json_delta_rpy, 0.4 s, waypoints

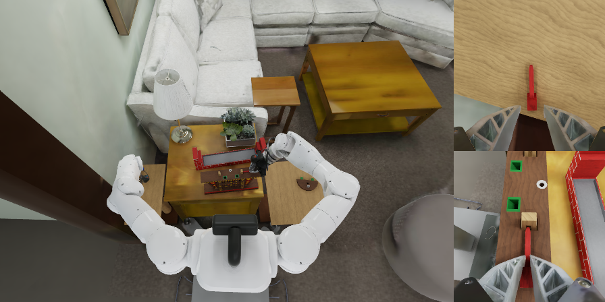R 450 -117 217, -5 51 -86, 99 11 0, 13. L 390 563 56, -11 24 -97, -90 -43 0, 26. Camera -98 8 1389, 50 1 -87, 0 -100 -1

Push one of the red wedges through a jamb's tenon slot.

{"right": {"position": {"x": -0.8, "y": 9.7, "z": 0.0}, "rotation": {"roll": 0.1, "pitch": 0.0, "yaw": 0.1}, "grip": 0.00}, "left": {"rotation": {"roll": 0.1, "pitch": 0.0, "yaw": 0.0}, "grip": 0.23}}
